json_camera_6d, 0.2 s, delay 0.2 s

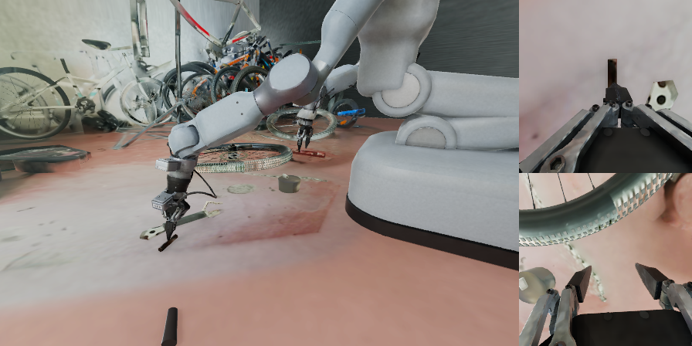R 231 -134 1304, -9 92 39, 66 -24 72, 69. L -274 194 737, -19 98 8, -94 -21 26, 0. Camera 457, 0 -94 -34
{"right": {"position": [0.231, -0.134, 1.304], "rotation": [-0.750, -0.320, 0.579, 0.655, -0.236, 0.718], "gripper": 0.069}, "left": {"position": [-0.274, 0.194, 0.737], "rotation": [-0.276, 0.025, -0.961, -0.941, -0.210, 0.265], "gripper": 0.000}}

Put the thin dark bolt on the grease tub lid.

{"right": {"position": [0.232, -0.134, 1.305], "rotation": [-0.750, -0.320, 0.579, 0.655, -0.237, 0.718], "gripper": 0.070}, "left": {"position": [-0.272, 0.191, 0.735], "rotation": [-0.278, 0.024, -0.960, -0.943, -0.198, 0.268], "gripper": 0.034}}
